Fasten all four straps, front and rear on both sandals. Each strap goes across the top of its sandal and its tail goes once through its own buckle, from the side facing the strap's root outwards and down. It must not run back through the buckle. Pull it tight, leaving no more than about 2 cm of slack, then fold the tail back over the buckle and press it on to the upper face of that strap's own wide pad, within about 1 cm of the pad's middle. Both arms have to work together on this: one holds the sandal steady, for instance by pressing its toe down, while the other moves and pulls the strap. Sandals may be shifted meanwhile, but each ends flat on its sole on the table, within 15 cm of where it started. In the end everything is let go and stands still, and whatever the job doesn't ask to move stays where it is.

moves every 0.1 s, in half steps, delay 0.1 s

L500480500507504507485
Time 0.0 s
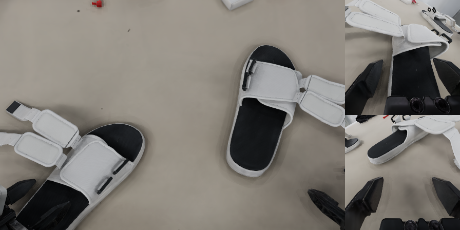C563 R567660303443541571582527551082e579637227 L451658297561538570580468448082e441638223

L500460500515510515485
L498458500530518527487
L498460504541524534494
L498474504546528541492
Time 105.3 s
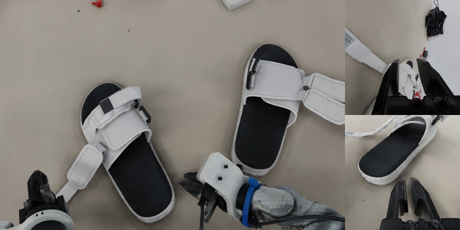C563 R506661304421548539546504589008e576634257 L452649297467552579486415550027e453647228

R468512481
R468506483
R468506483
R468506483
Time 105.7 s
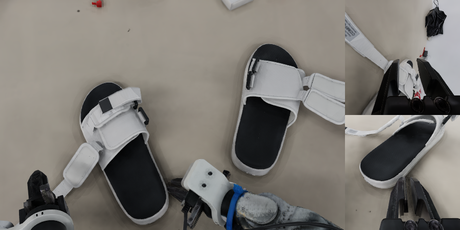C563 R500663302422549539547504588008e573636258 L452649297467552579486415550027e453647228

R481502488
R493496493
R509476507502498502500
R522456522503500506500
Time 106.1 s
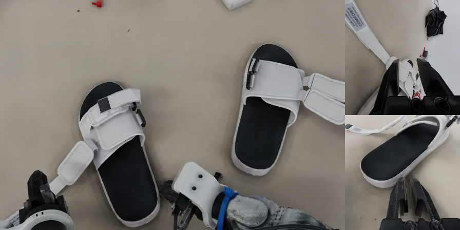C563 R498662302422549539546503589008e571637260 L452649297467552579486415550027e453647228

R522428538507504513500
R516410546510506519500
R508404559510508521527
R507408571510510521527e485490527
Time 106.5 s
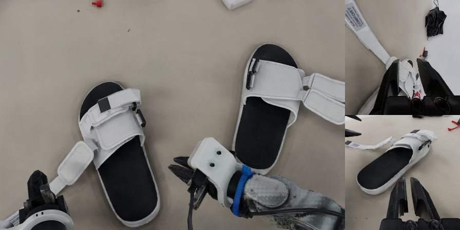C563 R502652308421543543549501587008e574633261 L452649297467552579486415550027e453647228

R505446551505508513515e484498519
R506482523502506504500
R503500506
hold
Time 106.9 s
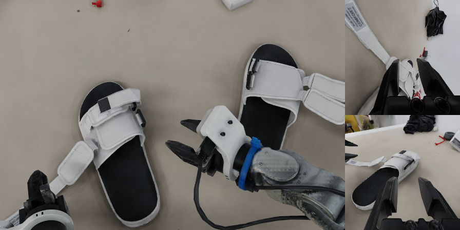C563 R503640316419534548552502585035e572631264 L452649297467552579486415550027e453647228

hold
hold
hold
hold
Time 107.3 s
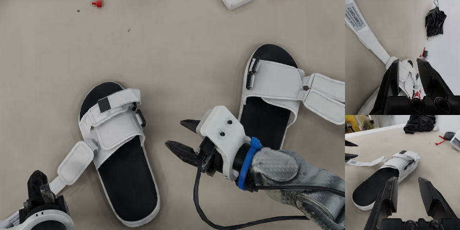C563 R503640316419534548552503585035e572632264 L452649297467552579486415550027e454648228

L528522501515496508513
L556544499531492513513
L554558501529494515507
L535550507523496516500
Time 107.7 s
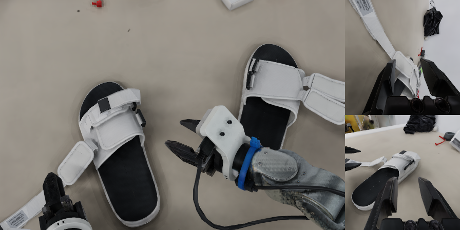C563 R503640316419534548552502585035e572632264 L457655297463543582487410541039e461650224

L512542519511500509500
L499540526
L487524535
L480516540
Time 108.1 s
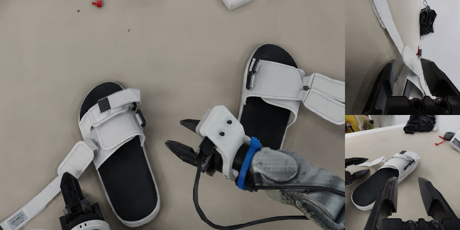C563 R503640316419534548552502585035e572632264 L459661301460533585493406533040e465651224

L475506528
L474500516
L470494495
L471488485
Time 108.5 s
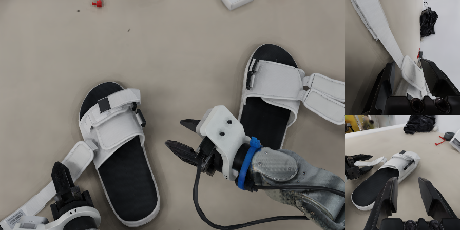C563 R503640316419534548552502585035e572632264 L455662305459534585493406534040e462651227

L476490482500500498493
L481492486502500498493
L491494493502500498483
L494494497502500498486
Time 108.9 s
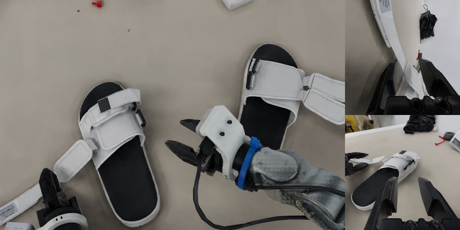C563 R503640316419534548552502585035e572632264 L451661302460534585492406534031e459650224

L498494500500500500481
L498494500500500500487
L498494500500500500486
L498492502502500502492
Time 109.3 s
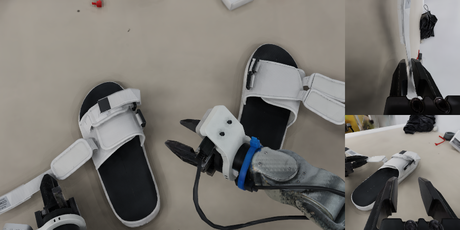C563 R503640316419534548552502585035e572632264 L450660301460535585492407535008e459649224

L498496502
L498496502
L498496502
L498496502
L498496502
hold
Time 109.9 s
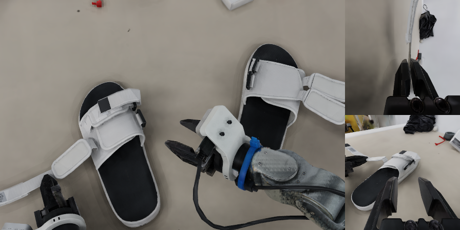C563 R503640316419534548552502585035e572632264 L450660302460534585492406534002e458649224

hold
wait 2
L499496506495508514498
L499494512487514527498
L500492516485520535498
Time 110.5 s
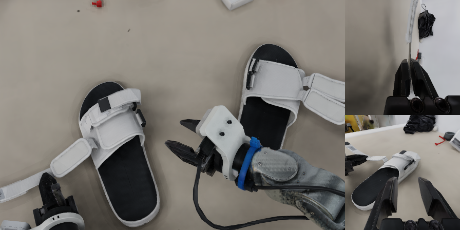C563 R503640316419534548552502585035e572632264 L450659302460533585498407535002e457649225

L505492515482522536498
L505490515482522536498
L506488517482522536498
L508482517482520536498
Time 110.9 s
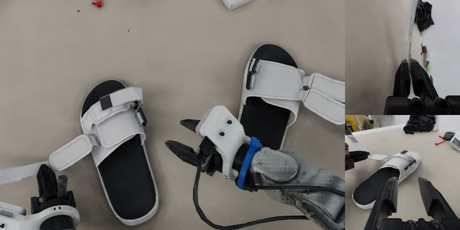C563 R503640316419534548552502585035e572632264 L449657305463533587521412542002e451646227

L508480517482520538498
L511474515484520539498
L511472515482520538498
L513470515482518536498
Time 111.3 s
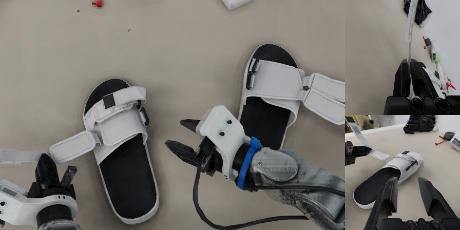C563 R503640316419534548552502585035e572632264 L449653308466534588547425547002e445641231

L515472515482518536498
L517474516482518538498
L516476518480518538498
L518480518480516538498
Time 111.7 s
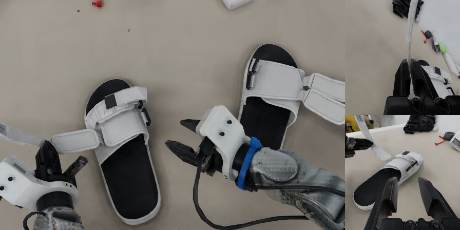C563 R503640316419534548552502585035e572632264 L451645312468534588571447547002e439635237

L519484516478514536498
L521486516478514538498
L521486514478514538498
L519490514478514538498
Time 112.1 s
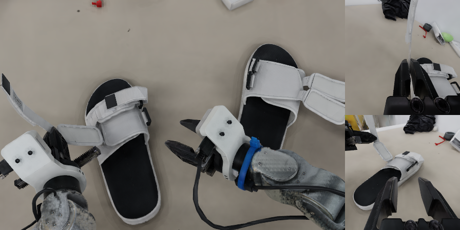C563 R503640316419534548552502585035e572632264 L454640315467536587585471544002e438629245

L517492514478512540498
L513496511478510540498
L511500511478510540498
L509502511478510540498
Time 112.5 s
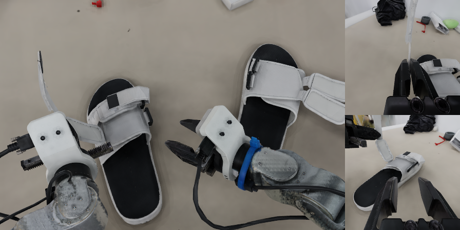C563 R503640316419534548552502585035e572632264 L458637318466537586593498537002e438624252

L509502511478508540498
L511502509478508540498
L511502509478508540498
L509502509480508540498
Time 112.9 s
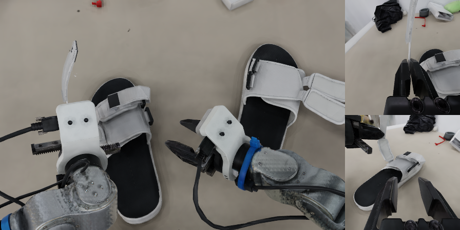C563 R503640316419534548552502585035e572632264 L461636320462537585592526529002e440620258

L509502509480510540498
L507502509482510540498
L507500509482510542498
L505500507484510541498
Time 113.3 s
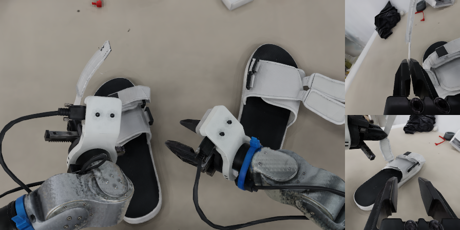C563 R503640316419534548552502585035e572632264 L463635322459536584584552518003e443617264

L504500504484512541498
L502502504486512541498
L504502504488514541498e515496513
L504500504490514541498
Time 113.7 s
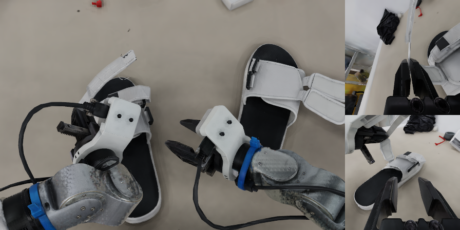C563 R503640316419534548552502585035e572632264 L465636322458532585568573506003e446614267

L504498504490514541498
L502498504490514541498
L502498504490514541498
L504498504490514541498
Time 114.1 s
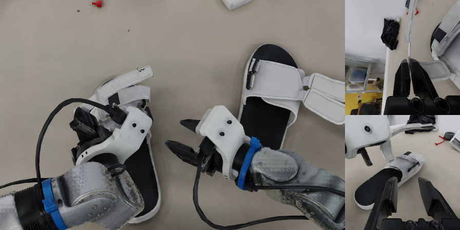C563 R503640316419534548552502585035e572632264 L466636323459528587547588494003e448613269

L503498506492514541498
L502496504495508528498
L500494504499504512498
L500494504
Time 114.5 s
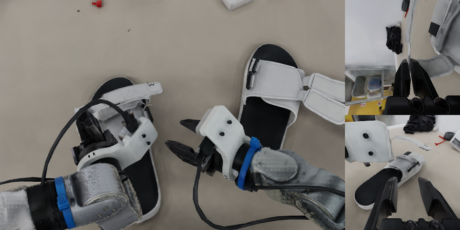C563 R503640316419534548552502585035e572632264 L467637323461524589527595486003e450612271

L498492504
L499492506
L499492506
L500492504
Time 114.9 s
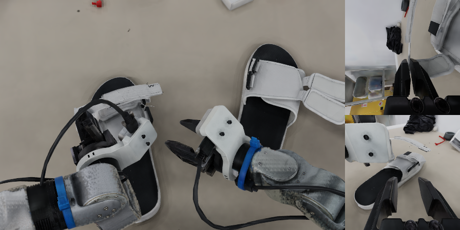C563 R503640316419534548552502585035e572632264 L467637323461524589526596486003e450611271

L500492504
L500494502
hold
hold
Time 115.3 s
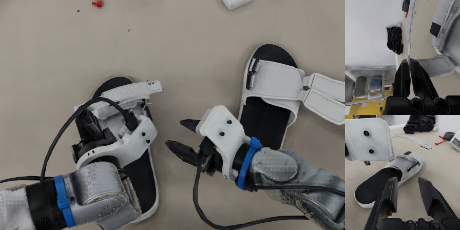C563 R503640316419534548552502585035e572632264 L467636323461523589526596487003e450611271

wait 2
R513500509 L500500500500500500514
R526500521 L502500500500500500509
R524498520 L506500503500508500511
R513496513 L512500503500514502505
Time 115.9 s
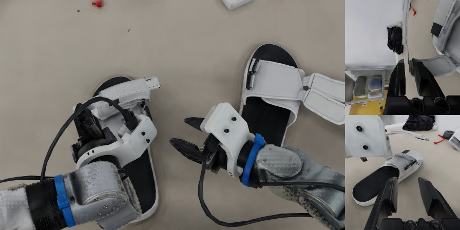C563 R505641318419535548552503585035e573631264 L467636323461523589527595487013e450610271

R504494504 L521494508504526502500
R504494504 L527496509504536504500
R502494502 L531494511504542504500
R502496502 L537494512504544504500
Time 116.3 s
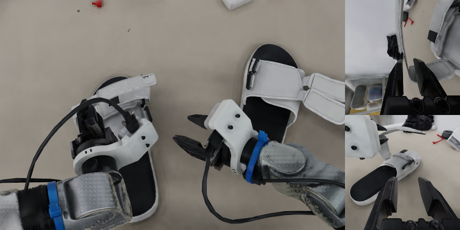C563 R506641319419535548552503585035e573631264 L470635325475522594524596484016e448608269

R502496502 L539494510504546504500
L537498510504546504500
L537498508504546504500
L537500508504546504500
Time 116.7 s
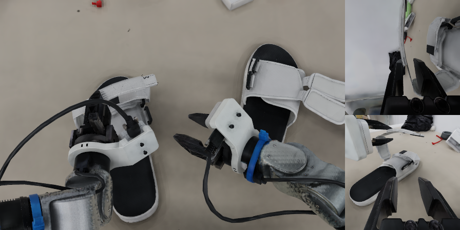C563 R506640319420534549552502585035e573631264 L475633327499520598517597481016e444604266

L535500507504546504500
L531502509504546504500
L525502508502538504500
L522502504502530504500
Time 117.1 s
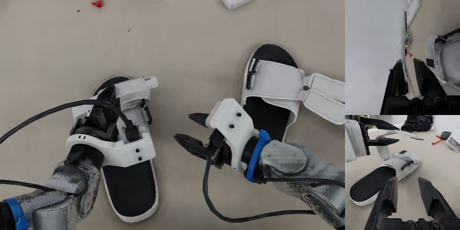C563 R506640319420534549552502585035e573631264 L480633329524518595511597479016e441601263

L514502501502518502492
L506502501500510502492
L500502500500504502493
L498504500
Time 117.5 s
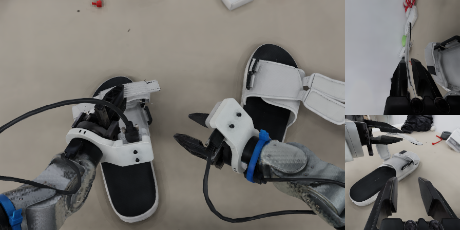C563 R506640319420534549552502585035e573631264 L483633330535517592508597479006e440601262

L496502500
L496502500
hold
L498504500
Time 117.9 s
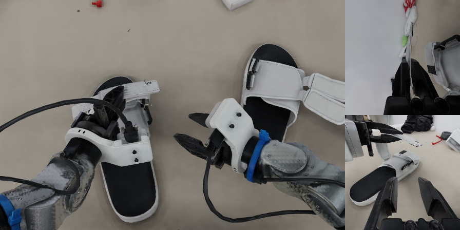C563 R506640319420534549552502585035e573631264 L482633330535517592507598479003e440600262

L496504500498502502496
L494506497498502504500
L491510493497506512500
L485514490496510518498
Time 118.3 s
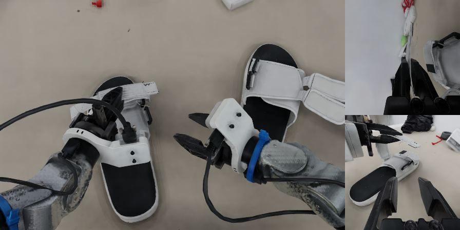C563 R506640319420534549552502585035e573631264 L482633330535518592506597479002e440600262

L481518486494514524498
L479518486494514525498
L481518486494512524498
L489512491494508516498
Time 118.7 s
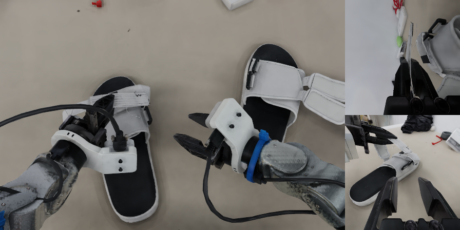C563 R506640319420534549552502585035e573631264 L478636328539527588490596475002e438598259

L491510493495508512498
L491508493497508512498
L489510493497506512498
L489510493497506514498
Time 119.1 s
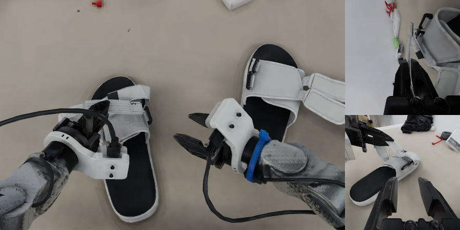C563 R506640319420534549552502585035e573631264 L476638326541532586481595473002e437597258

L489510493497506514498
L488508495497506512498
L492506497497504506498
hold
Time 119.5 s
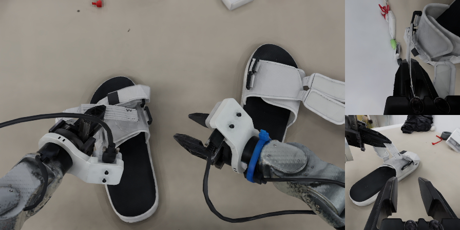C563 R506640319420534549552502585035e573631264 L475639325541537583473592473002e437596257

hold
hold
hold
L506504503500494504498
L510506503501490508498
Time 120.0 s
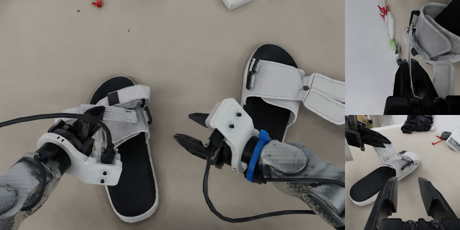C563 R506640319420534549552502585035e573631264 L474640325541537583472592472002e437596257

L514508503501488508498
L516510502501488508498
L516510502501488508498
L514510501501488508498
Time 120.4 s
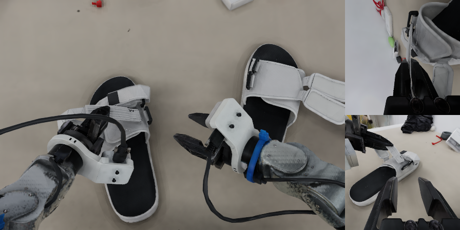C563 R506640319420534549552502585035e573631264 L477641326534539586468591472002e439597259

L510508501499490506498
L506506499
L502504498
L504502498
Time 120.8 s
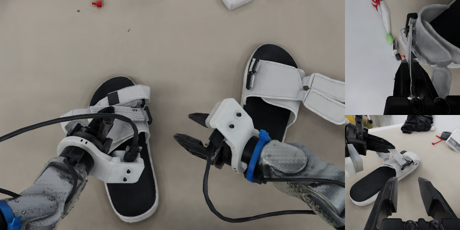C563 R506640319420534549552502585035e573631264 L478642326527539588467589470002e440598262

L504502498
L504502498
L504502498
L504502498
L502502498
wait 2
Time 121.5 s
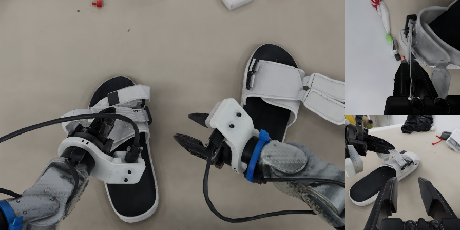C563 R506640319420534549552502585035e573631264 L478643326527540587467589470002e440598262

hold
L502498500
L504496500
L506496503
L508498503
L512500505
L512502505
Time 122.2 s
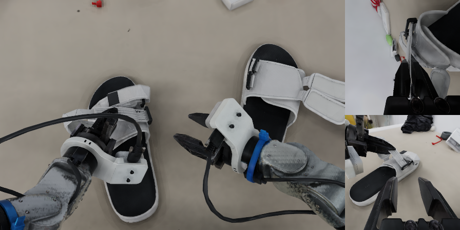C563 R506640319420534549552502585035e573631264 L479643326528540587467589469002e441598263

L512504505
L510504505
L510504505
L508504505
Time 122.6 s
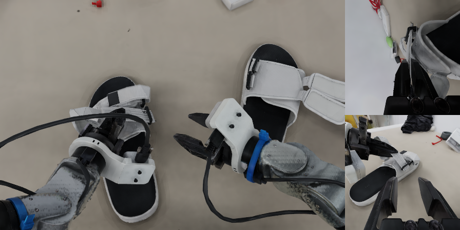C563 R506640319420534549552502585035e573631264 L482644326529540587467589469002e442599264

L504502504
hold
L498498504
L498500502
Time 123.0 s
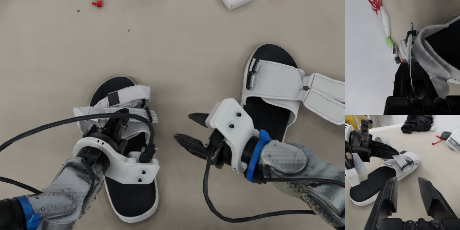C563 R506640319420534549552502585035e573631264 L483644326528540587467589469002e443599265

L498498504
L498498502
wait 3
R498504504487514511500 L504504500496498500498
R495508506474526524500 L510508501490496499498
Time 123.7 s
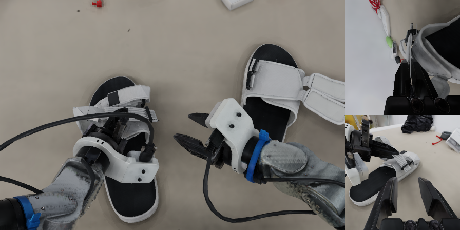C563 R506640319420534549553503585035e573631264 L483644327528540587467589469002e444600266

R495510506465536531500 L514512501488496499498
R496512504463538531500 L514510503490496499498
R496512504463538531500 L514508503
R496512504461536530500 L516508504
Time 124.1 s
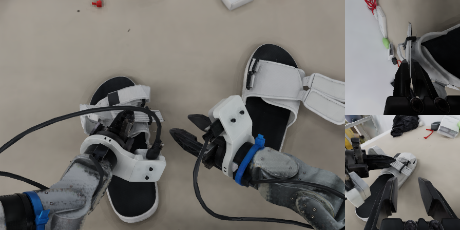C563 R506642321426531560567528569035e568637262 L485646327526545585469588463002e445600267

R496514504461536530500 L510504503
R496516504461536530500 L504504502
R496518504461538528500 L500504500
R496516504461538530500 L500504498
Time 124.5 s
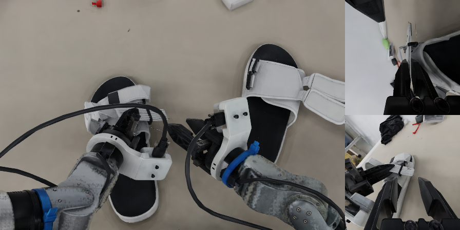C563 R505644322435532569572554543035e561643259 L487646328526545585469588463002e447600269

R494518501461538530500 L500504498
R494520501461538530500 L500504498
R492518501461536528500 L500504498
R492520499461536528500 L500504498
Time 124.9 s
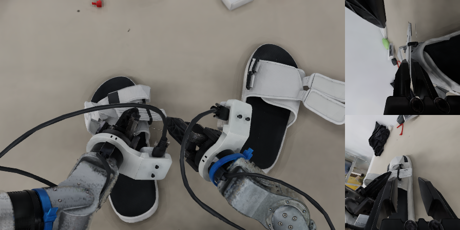C563 R505646323445536575568572515035e553647256 L487646328526545585469588463002e447601269

R492516495474522518500
R493512493487508509500
R493510491
R489508491
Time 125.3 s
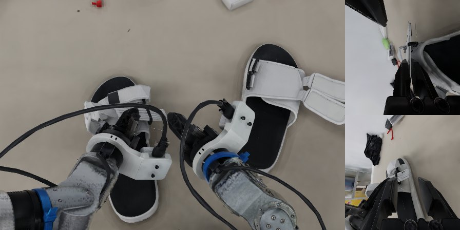C563 R505647324453541578559581492035e547648255 L487646328526545586469588463002e447601269

R487508489
R487508489
R489506491
R491502493
